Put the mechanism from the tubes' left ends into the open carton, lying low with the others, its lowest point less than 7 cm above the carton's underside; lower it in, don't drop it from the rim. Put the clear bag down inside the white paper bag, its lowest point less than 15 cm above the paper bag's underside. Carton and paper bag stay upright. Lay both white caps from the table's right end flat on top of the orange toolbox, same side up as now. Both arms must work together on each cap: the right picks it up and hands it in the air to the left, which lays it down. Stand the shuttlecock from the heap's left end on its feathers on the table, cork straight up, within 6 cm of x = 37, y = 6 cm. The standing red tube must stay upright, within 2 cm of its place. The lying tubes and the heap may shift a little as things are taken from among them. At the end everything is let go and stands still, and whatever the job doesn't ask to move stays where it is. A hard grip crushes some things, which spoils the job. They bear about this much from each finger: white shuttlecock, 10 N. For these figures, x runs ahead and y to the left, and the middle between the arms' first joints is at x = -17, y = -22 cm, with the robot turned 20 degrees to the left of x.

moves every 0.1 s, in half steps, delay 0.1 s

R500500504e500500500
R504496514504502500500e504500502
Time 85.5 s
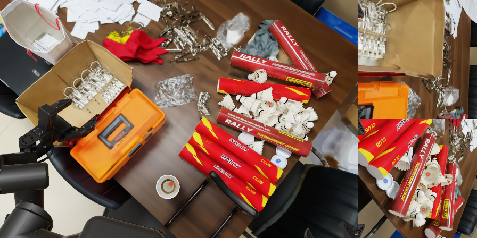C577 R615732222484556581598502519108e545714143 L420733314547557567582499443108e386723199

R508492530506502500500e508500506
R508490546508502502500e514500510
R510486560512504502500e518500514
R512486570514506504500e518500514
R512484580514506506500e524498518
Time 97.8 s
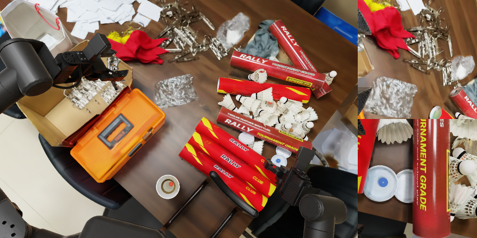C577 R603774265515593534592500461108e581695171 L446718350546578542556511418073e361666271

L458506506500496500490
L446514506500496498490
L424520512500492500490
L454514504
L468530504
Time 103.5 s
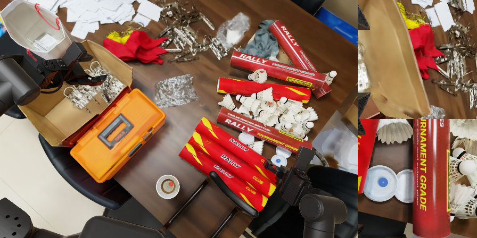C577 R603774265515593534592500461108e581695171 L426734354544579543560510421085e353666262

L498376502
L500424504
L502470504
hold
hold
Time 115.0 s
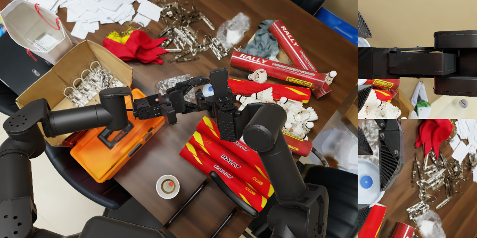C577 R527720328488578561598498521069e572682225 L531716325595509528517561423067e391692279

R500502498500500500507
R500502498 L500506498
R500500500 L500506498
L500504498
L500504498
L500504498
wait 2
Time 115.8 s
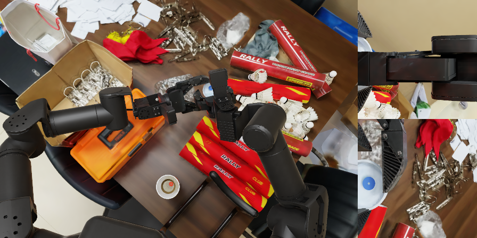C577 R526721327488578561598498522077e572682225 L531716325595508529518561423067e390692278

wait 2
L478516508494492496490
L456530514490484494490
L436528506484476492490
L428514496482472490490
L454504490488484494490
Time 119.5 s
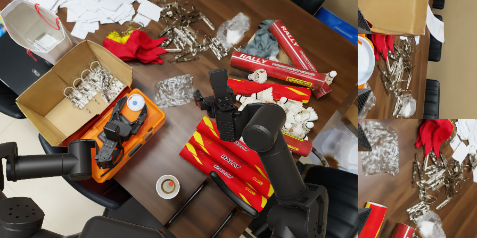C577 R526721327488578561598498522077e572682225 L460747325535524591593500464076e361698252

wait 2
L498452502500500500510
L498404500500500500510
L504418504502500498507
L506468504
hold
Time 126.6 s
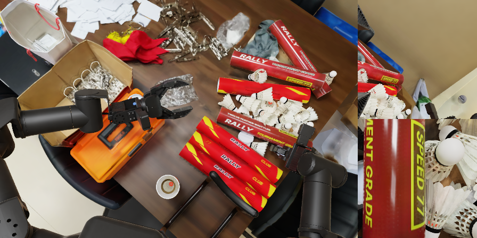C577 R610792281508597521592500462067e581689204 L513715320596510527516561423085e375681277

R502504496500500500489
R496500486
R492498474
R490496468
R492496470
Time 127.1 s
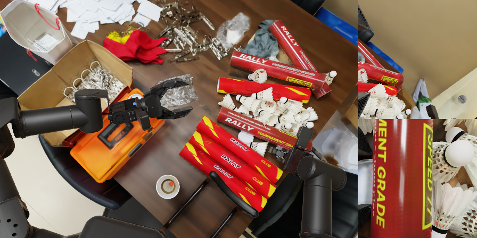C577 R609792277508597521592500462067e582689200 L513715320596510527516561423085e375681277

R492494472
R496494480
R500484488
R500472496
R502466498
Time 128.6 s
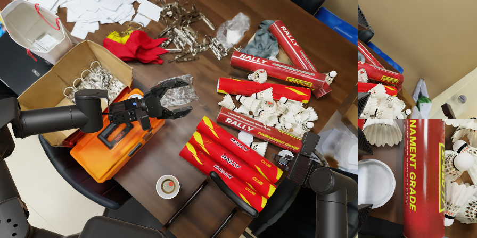C577 R607776271508598520592500462067e587683189 L513715320596510527516561423085e375681277

R502490504
R502494502
R504494502
R504494502
R504494502
R502496502
hold
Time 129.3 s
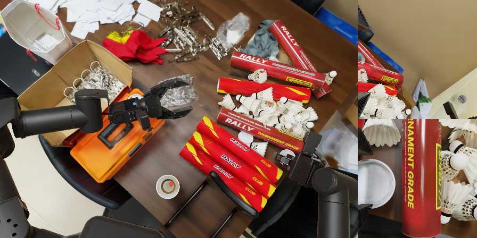C577 R607775271508597521592500462067e587684190 L513715320596510527516561423085e375681277

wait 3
R482496520502498500490e496506506
R436484572514490498490e488520520
R366460638528480498490e476538534
R307428677540474500490e464550548
R265386687550474502490e454556556
R350418610532486504490e470534534
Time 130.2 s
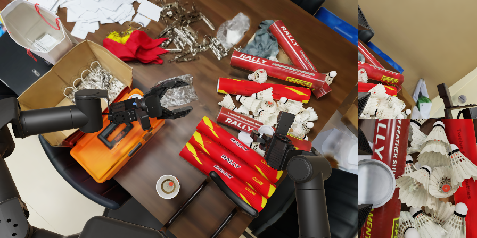C577 R573760304506588547597505477067e581691198 L513715320596510527516561423085e375681277

R346400590534488508490e466532534
R322354597544492508490e454540542
R280324587548488516490e444546550
R340352546538494514490e454532538
R406404522524496510490e472518524
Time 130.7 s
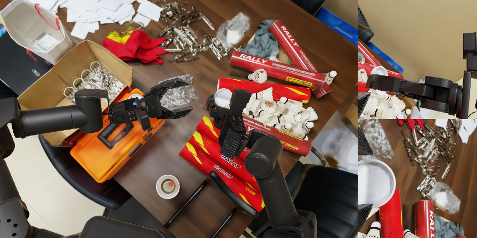C577 R531726324495567574597520489067e572700207 L513715320596510527516561423085e375681277

R462462506508498504490e488508510
R494492502
hold
hold
hold
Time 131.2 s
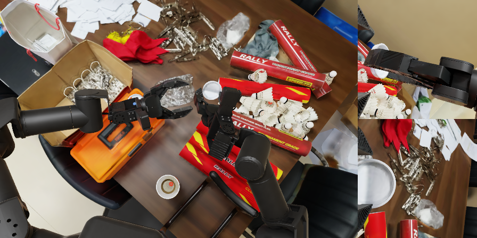C577 R526721325493564576597522490067e569701210 L513715320596510527516561423085e376681277

hold
L530500508
L554500512502500500500
L560496510
L532496510
L526498512
L528500514
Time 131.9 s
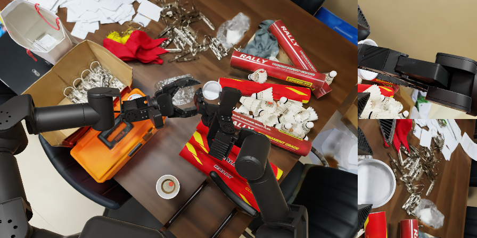C577 R526721325493565576597522490067e569701210 L523716322596510527515562423085e384683280

L530500510
L522500508
L518500508
L516500506
L514500506
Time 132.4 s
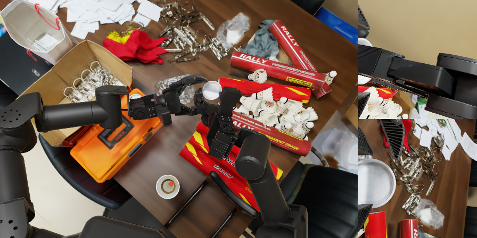C577 R526721325493565576597522490067e569701210 L529716324596510527515562423085e389685282

L512500506
L512500506
L512500506
L508500504
L504498502500500500470
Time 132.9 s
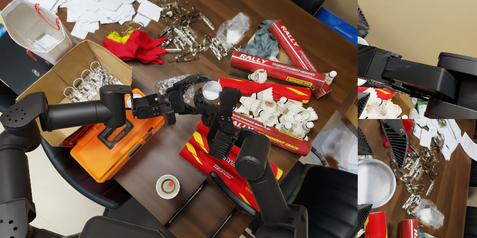C577 R526721325493565576597522490067e569701210 L531717325596510527515562423085e392685283

L502498502500500500470
L502498502500500500476
L502498502500500500489
L502498502500500500489
L500498502500498500489
hold
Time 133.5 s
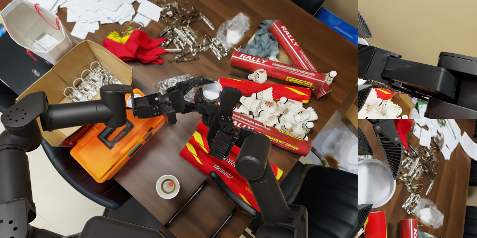C577 R527721325494565576597522490067e569701210 L531717325596510527515563423066e392685283

hold
hold
hold
R498500500500500500514
R498500500500500500510
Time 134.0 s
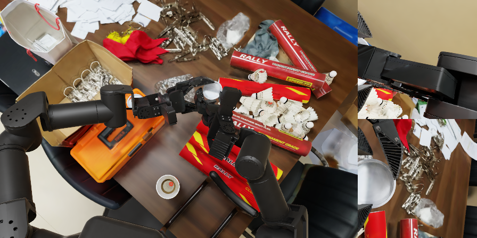C577 R527721325494565576597522490069e569701210 L531716325596510527515562423066e392685283

R498500500500500500507
hold
hold
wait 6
L480516508494492496490
L458528516490484492490
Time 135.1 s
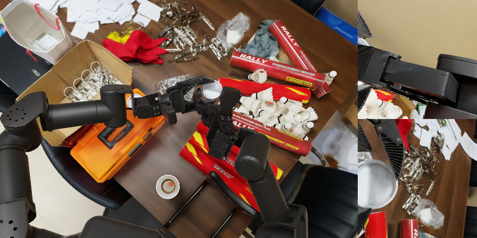C577 R526721325493565576597522490076e569702210 L530717326595509529518562423066e390686282

L440526504484474490490
L432512490482470490490
L434510478480470488490
L436514478480470488490
L438520474480470488490
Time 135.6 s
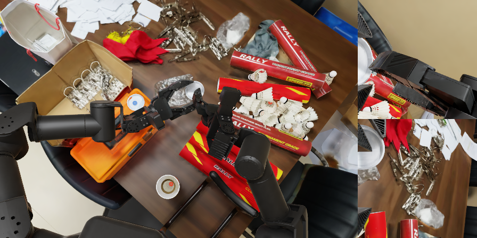C577 R526721325493565576597522490076e569702210 L513721325585507553544546423066e380689275

L440520476480470488490
L440526474480470490490
L438526474480470490490
L440526472480470488490
L440524472480468488490
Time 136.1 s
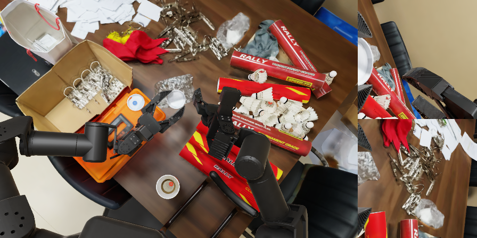C577 R526721325493565576597522490076e569702210 L497727320567509574569528433066e373693268

L440526472480468488490
L440524474480470488490
L438526474480470488490
L438524474480468488490
L442528476480468488490
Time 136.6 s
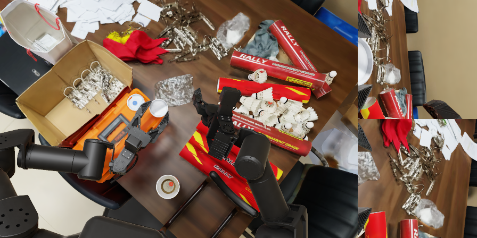C577 R526721325493565576597522490076e569702210 L480733314544518588588510454066e370698262

L448528478480470486490
L456542482488480492490
L462556486494492496490
L462560490496496500490
L476548494e492516472
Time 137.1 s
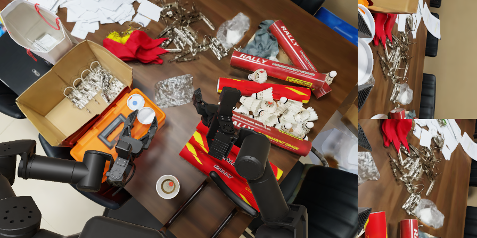C577 R526721325493565576597522490076e569702210 L469743310532524592594500467066e369702256

L490534496e500518476
L496520500500498500514
L498506500500498498511
L498504500500498500508
hold
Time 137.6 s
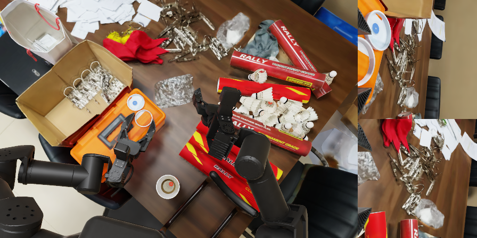C577 R526721325493565576597522490076e569702210 L468747310531524592595500468075e367703253

hold
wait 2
L500452500
L500404500
L504420504
L504470504
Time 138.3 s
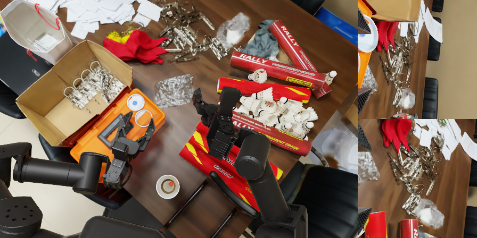C577 R526721325493565576597522490076e569702210 L468735310531524592595500468075e366700255

hold
hold
R494508504500498502500e500500500
R476528512496496504500e492500510
R450556524492492508500e482500526
R424580534488488510500e474500540
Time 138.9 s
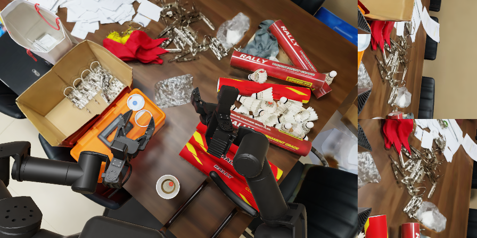C577 R521726328489566575596525492076e567701213 L468735310531524592595500468075e366700255

R412604536486486508500e466496550
R404618536486484504500e460492558
R408630532486482498500e454488562
R418632530488480492500e450482564
R440628528492480488500e448478564
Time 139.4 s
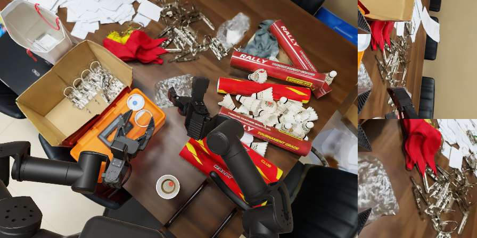C577 R498756338477573564596528503076e557699226 L468735310531524592595500468075e365700255

R466618526496480482500e450474558
R492604528498480476500e450472554
R514582532502482472500e452470548
R528558536506484474500e460472540
R536538534506484476500e468476530
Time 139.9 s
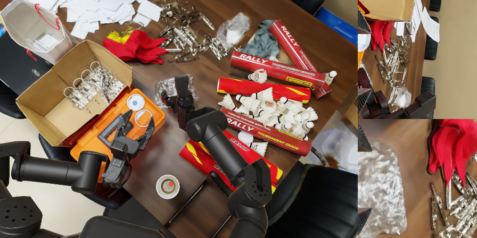C577 R496779345480577561597510520076e546694239 L468735310531524592595500468075e365700255

R536522528506488480500e476480522
R524510518504494488500e486488512
R512506506500496494500e494496504
hold
hold
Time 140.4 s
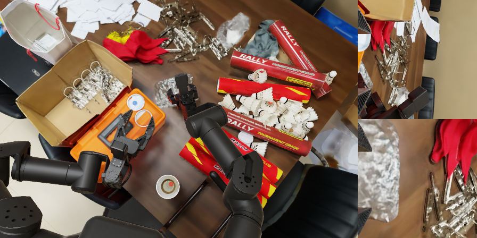C577 R501782350483577562596500526076e541691242 L468735310531524592595500468075e365700255

hold
hold
R500512498500500500494
R500520498500500500494
R500526498
R502524498
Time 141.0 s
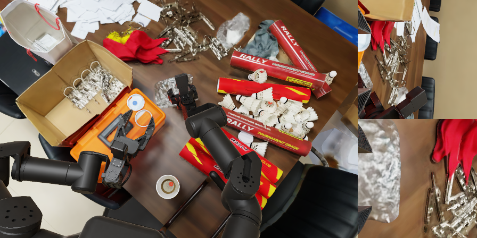C577 R501785350483577562596500526071e540692242 L468736310531524592595500468075e365700255

R502522496
R502520496
R500518498
R500516498500498500500
R500514498
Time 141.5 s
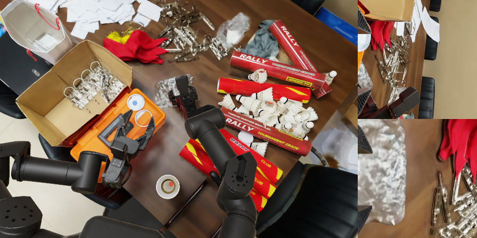C577 R501789350483577562596500527071e537693242 L468736310531524592595500468075e365700255

R502510498
R500506498500500500474
R500504498500500500474
R502504498500500500480
R502506494498500500487
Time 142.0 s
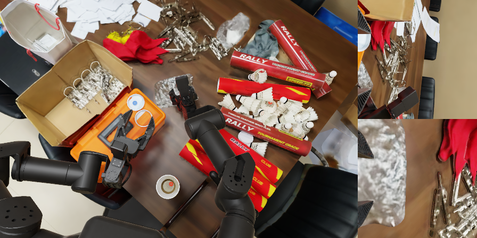C577 R501789350482576562596500527059e536694242 L468736310531524592595500468075e365700255

R502506494498500500487
R502506496498498500487
R500494496
R502480496
R502470498
R502472506
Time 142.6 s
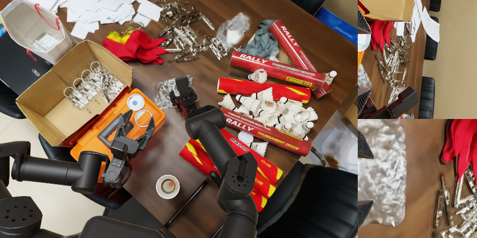C577 R501788348482577561596500528058e538693242 L468736310531524592595500468075e365700255

R498480510
R498490506
R498492506
R500492506
R500492506
R500492504
R500496502
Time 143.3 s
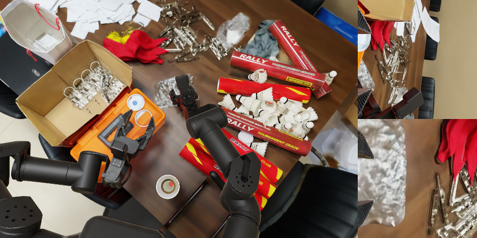C577 R501786349482577561596500528058e540692242 L468736310531524592595500468075e365700255

hold
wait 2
R496484508504500504490e508496500
R488440528514496516490e532484496
R480380544526488530490e564466492
R480324544536484540490e590450484
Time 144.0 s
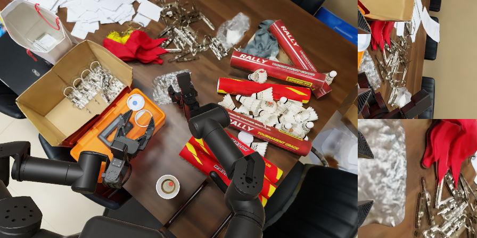C577 R497773354470567568594510532058e547688240 L468736310531524592595500468075e365700255

R482282528540482546490e602438474
R488260502542478548490e602432462
R498258478540480546490e596432454
R508282460536484540490e582440450
R510326454528486532490e560452456
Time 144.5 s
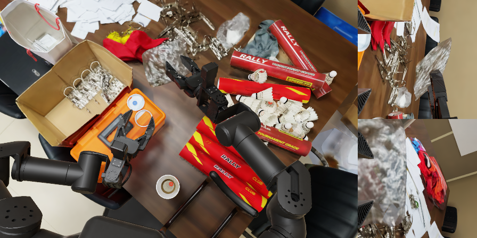C577 R494713354438520576578532555058e568674233 L468736310531524592595500468075e365700255

R508396464516492520490e536470470
R504462484506498506490e514488486
R498498492
R498506496
R500504498
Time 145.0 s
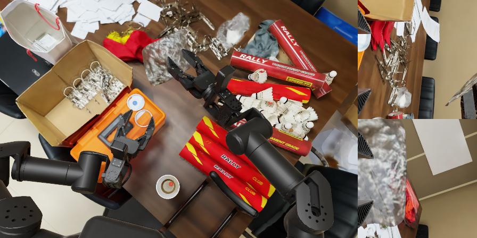C577 R495700350435509575573534559058e575669228 L468736310531524592595500468075e365699255

R498504498
R498504498
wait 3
L502498500498502498500e496494502
L506494506494504496500e494486508
L510488514492508494500e490476514
L516478520490512490500e486466520
L518470524486514486500e484456524
